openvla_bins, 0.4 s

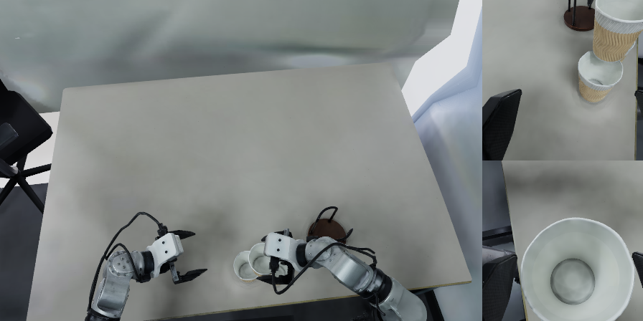R 51 224 871, -74 22 63, 14 -87 47, 80. L -99 206 860, 83 -5 56, 35 82 -45, 81. Camera 1042, -2 -47 -88

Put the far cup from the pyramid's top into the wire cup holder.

128 128 128 128 129 127 214 128 128 128 128 128 128 255
